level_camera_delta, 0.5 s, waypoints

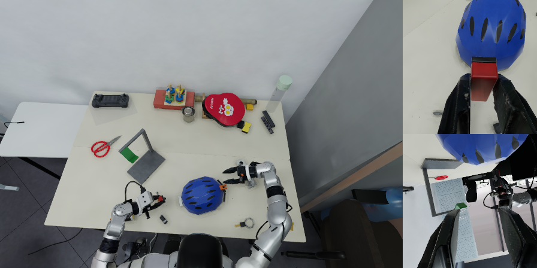R 119 869 285, -89 45 -3, -5 -17 -98, 39. L -152 924 201, 80 47 38, 43 -1 -90, 20. Camera 1061, 2 87 49, 100 -2 0

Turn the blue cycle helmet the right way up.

R523549492516476464501 L493500502501497502487
